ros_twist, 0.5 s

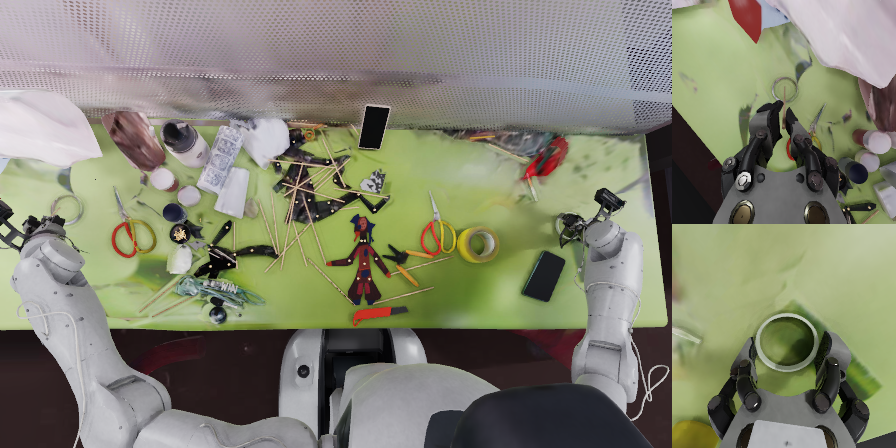R 437 -618 12, 33 -24 -91, -60 -80 0, 85. L 422 821 190, 48 54 -69, 75 -66 0, 3. Camera 294 195 1110, 13 -7 -99, -1 -100 7

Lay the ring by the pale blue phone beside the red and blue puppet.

right_twist: {linear: {x: -0.062, y: 0.080, z: 0.075}, angular: {x: 0.00, y: 0.00, z: 0.09}}
right_gripper: {position: 0.078}
left_twist: {linear: {x: 0.000, y: 0.000, z: 0.000}, angular: {x: 0.00, y: 0.00, z: 0.00}}
left_gripper: {position: 0.000}
